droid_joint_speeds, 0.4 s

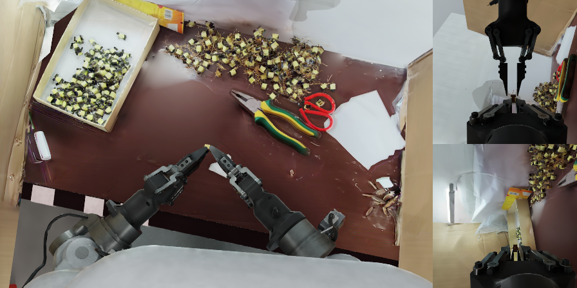R joints 70 -72 -158 122 84 -23 -9, 282 -6 152, 68 69 -24, -13 -21 -97, 19. L joints 99 -66 -11 -104 82 -20 -31, 283 14 144, 71 -70 5, -13 -21 -97, 9. Camera 117 -20 1079, 19 1 -98, 7 -100 0

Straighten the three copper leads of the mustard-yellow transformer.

[-0.01, 0.01, 0.02, 0.00, 0.01, -0.01, -0.01, 0.82, 0.00, 0.00, 0.00, 0.00, 0.00, 0.00, 0.00, 1.00]
